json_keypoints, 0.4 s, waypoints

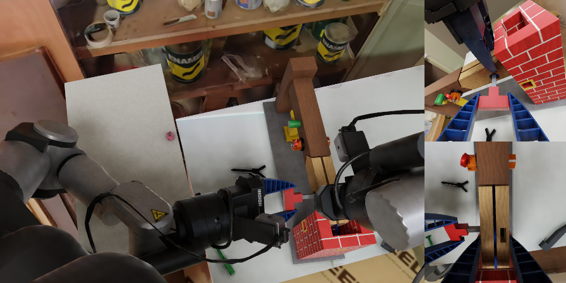R 418 -69 150, 16 22 -96, 76 -65 -2, 40. L 374 -11 128, 83 -43 -36, -56 -64 -52, 44. Camera 152 -21 775, 29 28 -91, 69 -72 0
{"right": {"points": [398.7, -95.9, 265.0, 395.6, -50.1, 150.1, 441.1, -88.6, 149.0]}, "left": {"points": [274.3, 40.9, 171.3, 355.9, -31.3, 111.7, 391.6, 9.8, 145.2]}}

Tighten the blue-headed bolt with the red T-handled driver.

{"right": {"points": [397.4, -95.5, 265.0, 410.0, -62.3, 149.9, 425.2, -75.2, 149.6]}, "left": {"points": [278.4, 36.4, 171.3, 372.3, -21.6, 123.2, 383.5, -8.6, 133.8]}}
